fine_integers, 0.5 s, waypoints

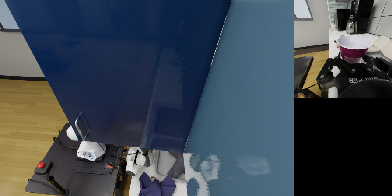R 408 111 58, 26 94 -22, 96 -27 0, 79. Camera 454 -594 1111, -6 75 -65, 100 8 0
40839,11119,5756,-15949,-12107,-12701,7886

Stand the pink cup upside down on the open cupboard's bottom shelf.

40739,11118,5762,-15940,-12098,-12711,8074
